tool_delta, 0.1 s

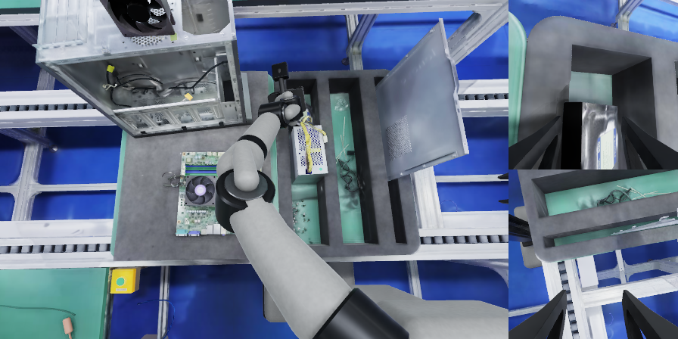R 494 518 82, -41 91 7, 17 0 99, 46. L 110 750 411, 29 74 60, 93 -37 1, 49. Base. Camera 770, -1 97 23, 100 1 0

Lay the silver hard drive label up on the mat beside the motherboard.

R500500500500500500501 L500510499500499499501 B500500500
